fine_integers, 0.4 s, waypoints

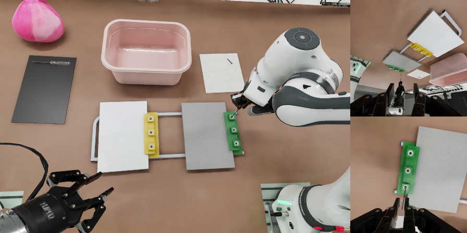R 338 -329 144, 1 0 -100, -16 99 0, 10. L 65 97 318, 46 -58 -67, 78 62 0, 38. Camera 10 -9 859, 37 -11 -92, -4 -99 10
33804,-32925,14409,-2545,31200,-5,1017,6523,9677,31779,10194,21126,-4536,3760

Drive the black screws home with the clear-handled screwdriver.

33688,-33044,14062,-2604,31246,-51,0,6524,9690,31770,10203,21125,-4537,3823
